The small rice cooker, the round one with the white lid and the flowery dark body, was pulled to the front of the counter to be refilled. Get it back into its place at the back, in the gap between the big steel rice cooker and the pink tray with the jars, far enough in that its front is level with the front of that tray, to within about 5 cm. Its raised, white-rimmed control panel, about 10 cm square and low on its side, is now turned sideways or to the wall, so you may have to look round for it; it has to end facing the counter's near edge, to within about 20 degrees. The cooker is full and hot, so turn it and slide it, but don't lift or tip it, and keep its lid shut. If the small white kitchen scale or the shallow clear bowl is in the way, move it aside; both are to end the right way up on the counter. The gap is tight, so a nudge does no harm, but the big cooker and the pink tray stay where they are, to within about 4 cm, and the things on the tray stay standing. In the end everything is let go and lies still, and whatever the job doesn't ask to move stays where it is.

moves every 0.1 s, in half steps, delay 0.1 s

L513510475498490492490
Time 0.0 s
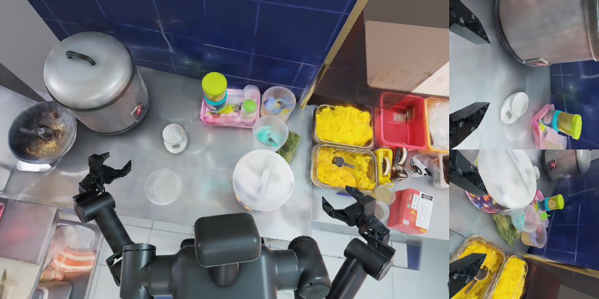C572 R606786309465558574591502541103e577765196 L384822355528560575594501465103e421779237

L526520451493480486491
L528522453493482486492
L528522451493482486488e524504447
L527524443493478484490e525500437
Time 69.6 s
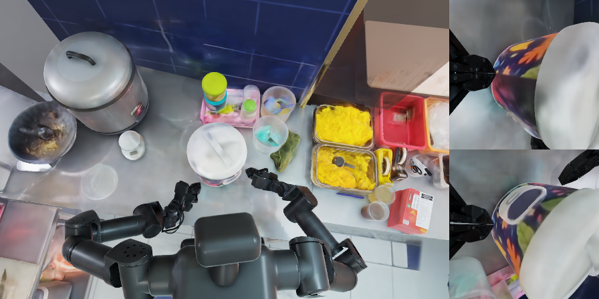C572 R529839342445567550528458586000e602766237 L473841323538567564590487459000e383747257

R511512528508484492500 L529510485496484492500
R507506520506490494500 L518506491498490494500
R507506522506492494500 L520506491496490494500
R503510522508488494500 L520508495496484494500
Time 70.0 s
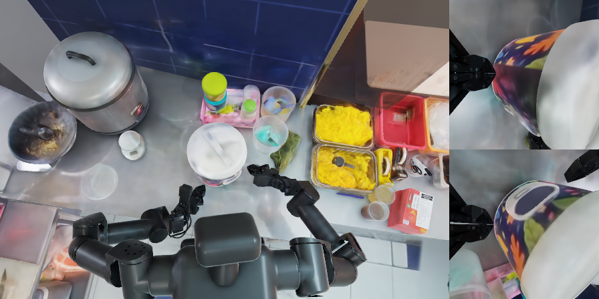C572 R530841346444567549519453586000e602766243 L476843321535567565593483468000e387752257

R507512530510486492500 L532508493496484492500
R507512530510486492500 L530510489496484492500
R505510530510486492500 L530508491498482490500
R503510530510486492500 L532510493496482490500
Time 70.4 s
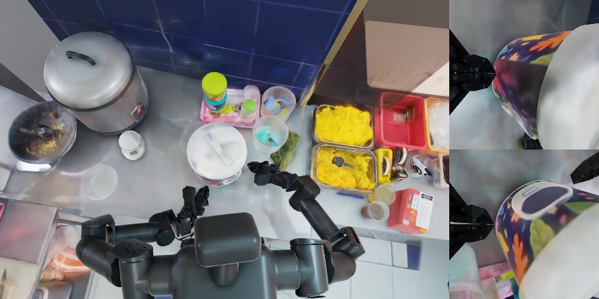C572 R532844351443567547507447584000e601766249 L482844320530567568595477481000e392758256

R501510532510486494500 L532510493496482492500
R499510532510486494500 L530508495498482492500
R497510532510486492500 L532508495496484490500
R493508532510484494500 L532508499496484490500
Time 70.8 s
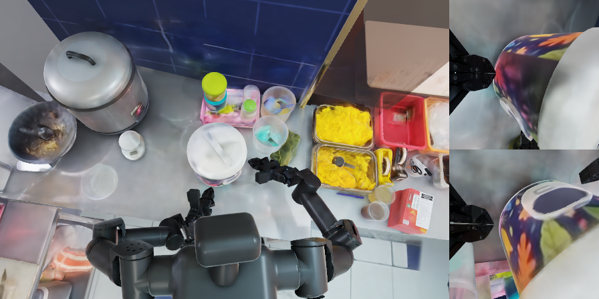C572 R533847356442568546495441581000e599766256 L487846318525567569595471493000e399765255

R493508532510484494500 L530508505498482492500
R495508532510486492500 L530510501498482492500
R489506531510486494500 L530506505498482490500
R485506529510486494500 L529504511498482490500
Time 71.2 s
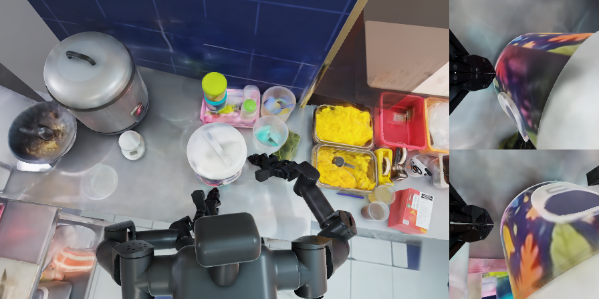C572 R531849361441568544483436575000e596765264 L493848319520567571594465506000e406770253

R485504527508488494500 L525504513498484492500
R479492515504494498500 L515496515498492496500
R474484503 L505488522
R476484495 L499482524
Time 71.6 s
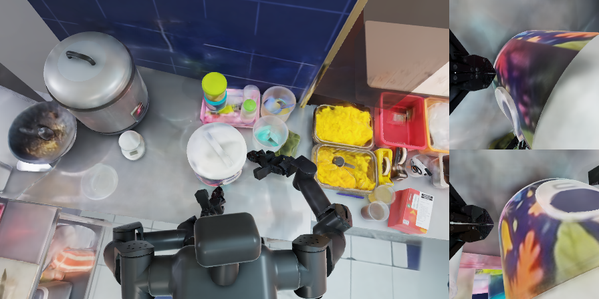C572 R528848364440568543477434572000e593765268 L496848321518568571592463513000e411773253

R482490493 L495480522
R490492494 L493484518
R488490493 L491482522
R483488489496498504500 L485482523504502502500
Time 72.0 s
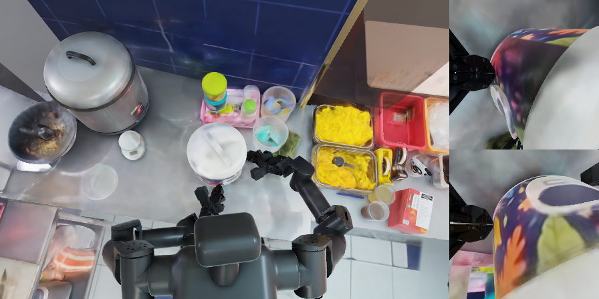C572 R527847363441568543478435572000e594765267 L495846322518569570592463512000e409771255

R481486487494500506500 L481480525504504502500
R479486485492500508500 L475482525504504504500
R477486483490500510500 L471482525506506504500
R475484481488500511500 L469482525508508504500
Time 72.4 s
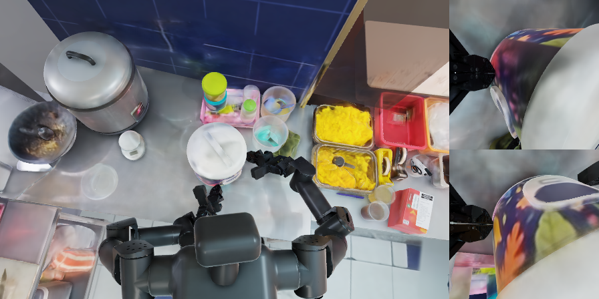C572 R527845362440568541482438576000e595765266 L493844322521569569593464507000e405769256

R471484479488500511500 L465482526506506506500
R469484479488500511500 L465482526506506506500
R467482479489498513500 L467482528506508506500
R465480480491498512500 L467482528508508506500
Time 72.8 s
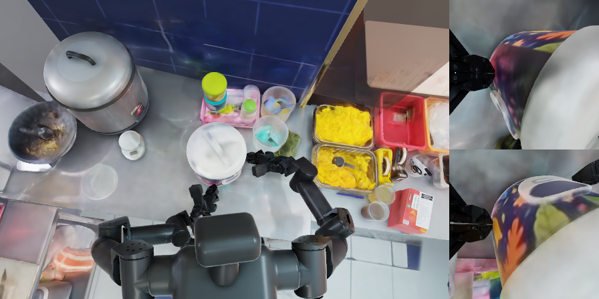C572 R526844359438569537487445582000e595765264 L489844322524569568595468499000e400765256

R465480480491500512500 L467482530508506506500
R463480480492502510500 L469482529506506506500
R463482482494504508500 L471482529506508506500
R463480482492504510500 L469480529508508506500
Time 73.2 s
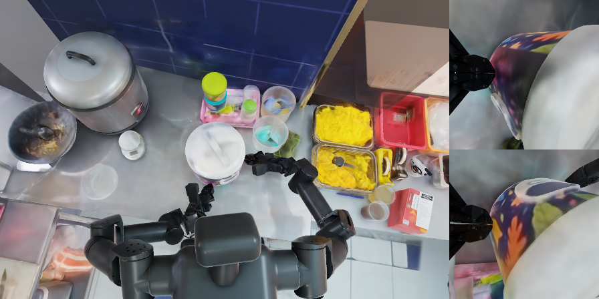C572 R525843357437569535493450586000e596766262 L484843323527569567595471492000e395761257

R463480480492504510500 L469480529508508506500
R463480482494504510500 L471480529508508506500
R461480480494504510500 L471480531508506506500
R461480480492504510500 L471482531508508506500
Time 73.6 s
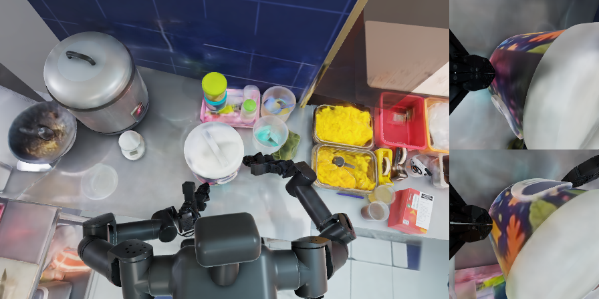C572 R523841355437569535500454589000e596767259 L480842324529569567596475484000e391756257

R461480480492504510500 L473480531508508506500
R461480482494504510500 L471480531508508506500
R459480482494504510500 L473480533508508504500
R457478482494506510500 L473480533508508506500
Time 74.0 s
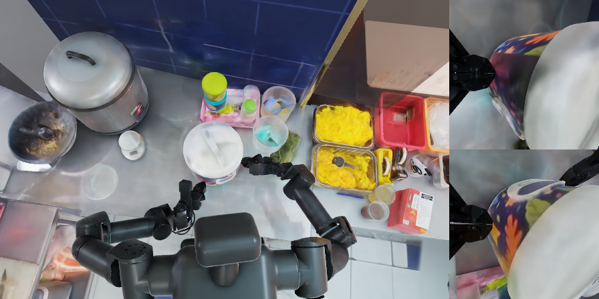C572 R522840353438570536507459591000e596768256 L476841325532568565595479476000e387752258

R455478480494506510500 L473478533508508506500
R451476480495504512500 L477478533508508504500
R449476480497504512500 L477480533508508506500
R449474480497504512500 L479480531508510506500
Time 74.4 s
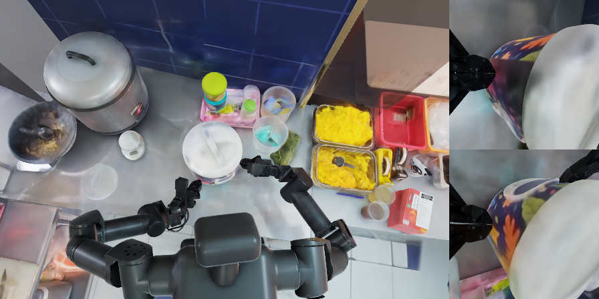C572 R521840351439570538515463592000e596769252 L471841327534569564594483469000e384748258

R449474480495504512500 L479478531508510504500
R449474480495504512500 L477478533508508504500
R449472482497506512500 L479480533508508506500
R451472484497506512500 L481480533508510506500
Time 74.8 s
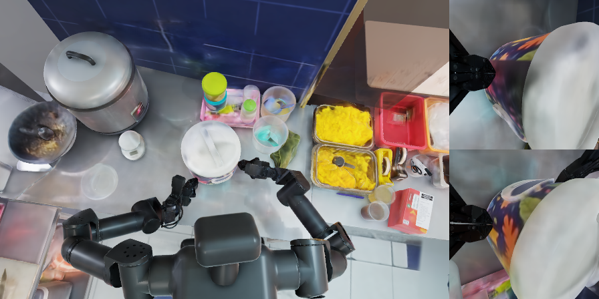C572 R518839349440570539522467592000e594770249 L467840329536569563591488462000e382744258

R449472484497506512500 L481478533508510504500
R449472484497506512500 L481478533508510504500
R449472484499504512500 L483480533508510504500
R451472486499504512500 L483480533508510504500
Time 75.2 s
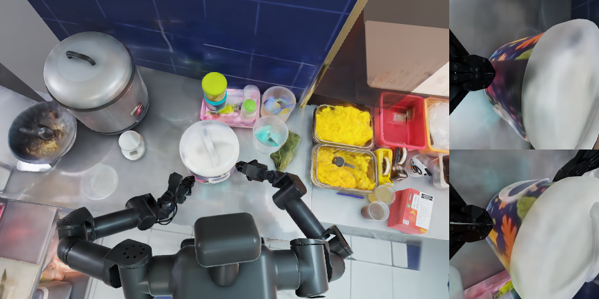C572 R516837347441570541530471591000e593772246 L463839332539569561588491454000e380741258

R451472486497506512500 L484480535510510504500
R451470488497506512500 L484478535510508506500
R451470488497506512500 L485478533508508504500
R454470490498506510500 L487478533508510504500
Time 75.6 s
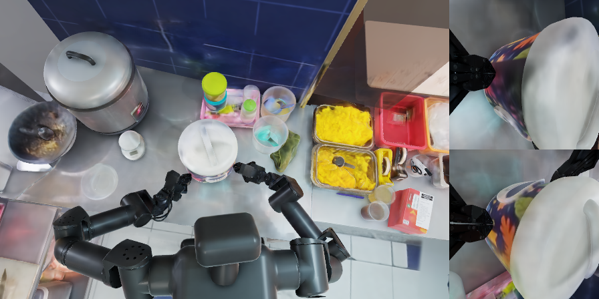C572 R513836345443570543537475589000e590773244 L460838334541568561585496447000e379739258

R452470490499506512500 L487480533508510504500
R450468490499506512500 L489480533508510504500
R450468490499506512500 L491480532508512504500
R450468492499506512500 L491478532508512502500
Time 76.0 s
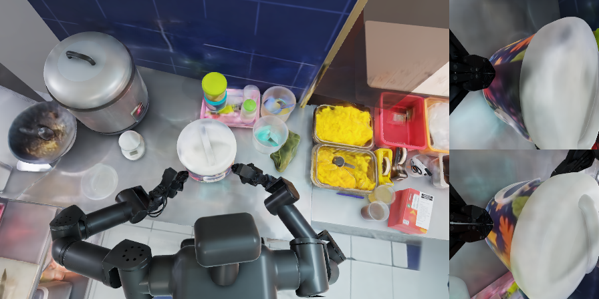C572 R510835344445570546545479587000e587775241 L456837337543569559580501440000e378737258

R450468492499506512500 L493478532508510502500
R452468494501506512500 L493478532508510504500
R452468494501506512500 L495478532508512502500
R452468496499506512500 L497476532508512502500
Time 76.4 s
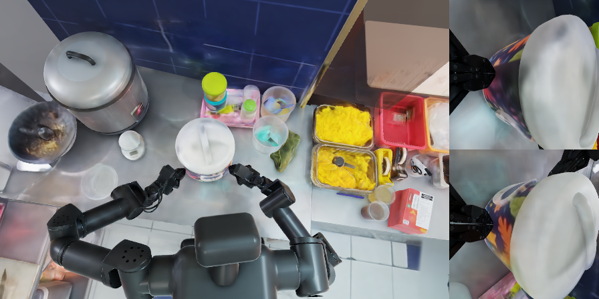C572 R507834342447570548552483584000e583777239 L453837340545569557575505434000e377735259

R454468496498508510500 L498476534508510502500
R454466498500508510500 L500476534508510502500
R452466498501506512500 L500476534508512502500
R454468498501506512500 L502476534508512502500
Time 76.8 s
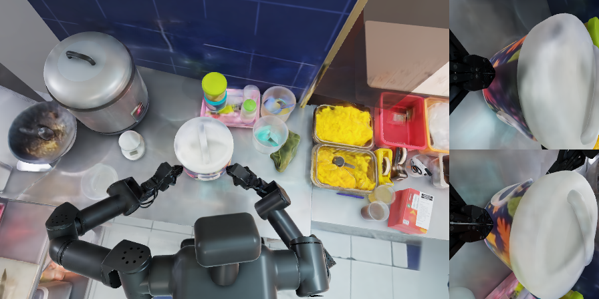C572 R504832341449570550559486580000e578778237 L450836344547569555570509429000e377734260

R454468500501508512500 L502476536508512502500
R456466500500508510500 L504476536508512500500
R456466500500506510500e484504505 L504474536510510500500
R458468500501506512500e490502506 L504474534510510502500
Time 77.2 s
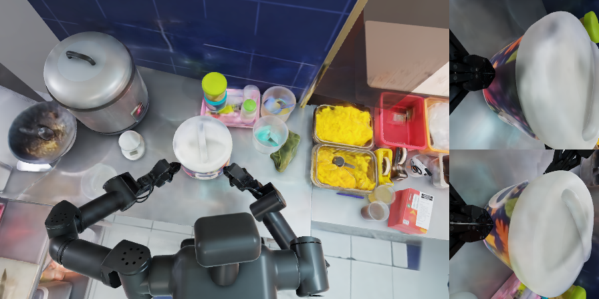C572 R501831341451570552566490574000e573779235 L447835347549569553564513424000e377733261

R460468502502506510500 L505476532508512500500
R468470505502502508500 L509478526506508498500
R474472501504498508500 L507480518506502498500
R482474499504498506500 L506484510506502498500
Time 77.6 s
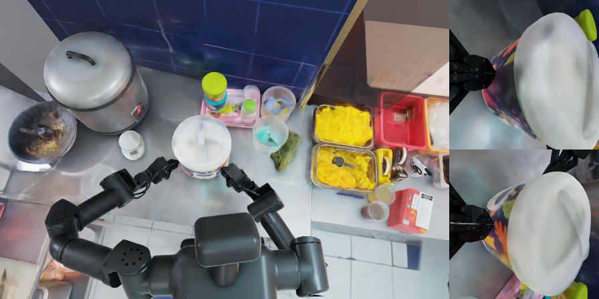C572 R499830340452569553569492572000e573779235 L445834349550569552560515421000e377733261

R488478499504498506500e520496505 L502484506
R492484498504498504500e524494507 L500490502
R498488500 L498494498
R502492498 L496498496
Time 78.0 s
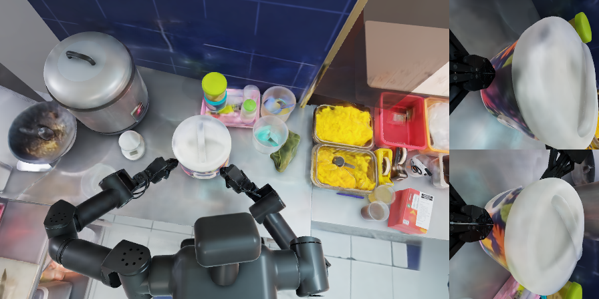C572 R498828339450567554568492573000e575779235 L445833350552567553560516421000e377732261

R504496496 L494500496
R504500496 L494500494
R504500496 L492502494
R504498496e516496503 L492502494
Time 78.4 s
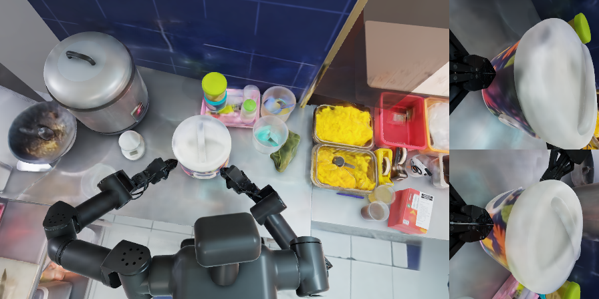C572 R498827338449567554568492573000e577778234 L444832349552567553560516421000e376732260

R506500496e518494503 L492502494
R506500498 L492502494
R504498496 L492504494
R504498494 L492504496
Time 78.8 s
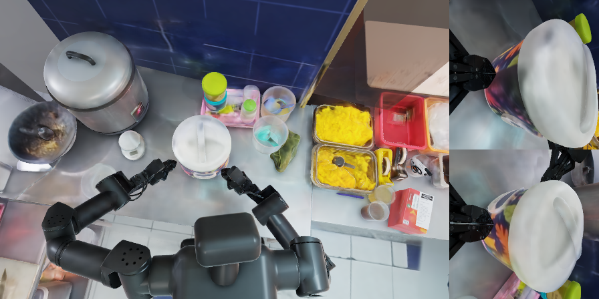C572 R499827337449567554568492573000e579778234 L442833348552567553560516421000e376732259

R506500496 L492502496
R504500498 L492502494
R504500498 L494502494
L496502496
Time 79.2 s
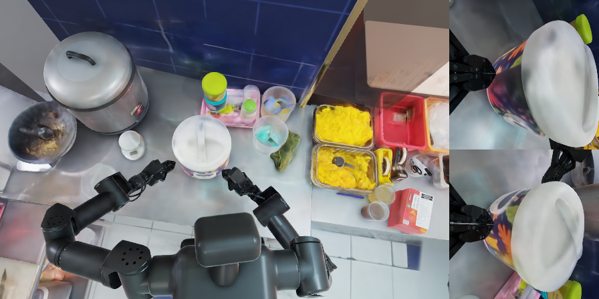C572 R500828336449567554568492573000e580777233 L441833347552567553560516421000e376731258

hold
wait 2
R504502504502496500500 L506504492498492496500
R510506508502492496500 L511506481494484494500
R517512511504492494500 L519508471492484494500
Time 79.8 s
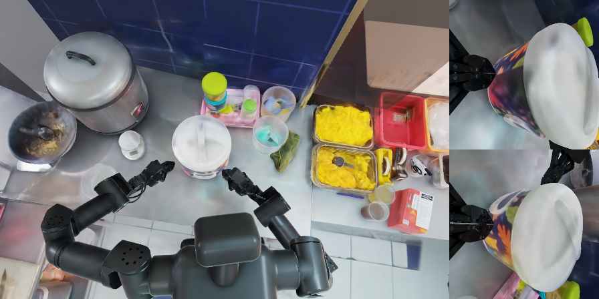C572 R501828336448567553566491575000e581777234 L441834346550567555565514425000e375732257

R513508515506492494500 L519508471494484494500
R513512511504492494500 L519510473494484492500
R513510513504490494500 L521510473494484492500
R515510513504490494500 L521508475494484492500
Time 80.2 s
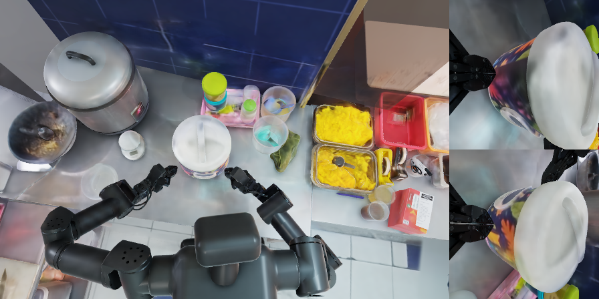C572 R504830339447567552561487578000e585776237 L444835341545567559574508433000e375732256

R515510515506492494500 L525508475494484492500
R511510516506492494500 L525508477496484492500
R511512514504492494500 L529508475496484492500
R511510516504490494500 L527510475494482492500
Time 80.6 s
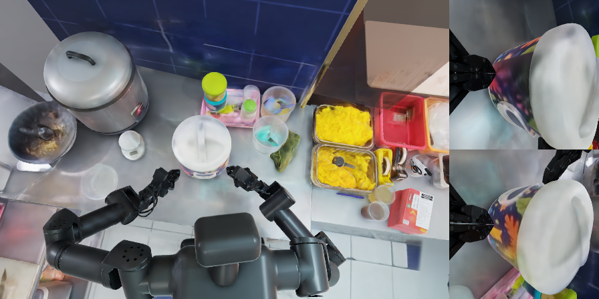C572 R506832341447567551556482581000e588774240 L448837337541567562582503443000e376734255

R511510516506490494500 L529508477494484492500
R511508518506492494500 L531508479494484492500
R509510516504492494500 L531508481496484490500
R509510518506492494500 L533508478496484490500
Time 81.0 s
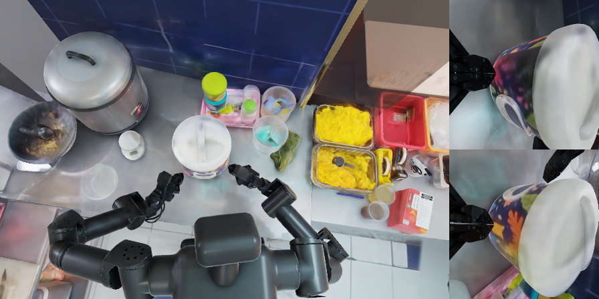C572 R508834344446568550549477584000e590773244 L452838334536567565589496454000e377737255

R511510516506492496500 L529510479494484492500
R511510514504490496500 L531508481496484492500
R511510518504490494500 L531506485496484490500
R509510520506492494500 L535508482496484490500
